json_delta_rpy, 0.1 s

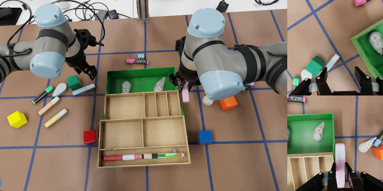R 492 -155 169, -1 0 -100, -1 -100 0, 23. L 590 246 123, -1 1 -100, -47 -88 0, 65. Camera 183 -30 793, 41 4 -91, -1 -100 -5

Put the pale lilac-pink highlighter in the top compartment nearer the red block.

{"right": {"position": {"x": -12.8, "y": 16.1, "z": 7.7}, "rotation": {"roll": -0.1, "pitch": 0.0, "yaw": -6.3}, "grip": 0.00}, "left": {"position": {"x": 0.4, "y": 24.5, "z": -5.9}, "rotation": {"roll": 0.1, "pitch": 0.2, "yaw": -4.0}, "grip": 0.74}}
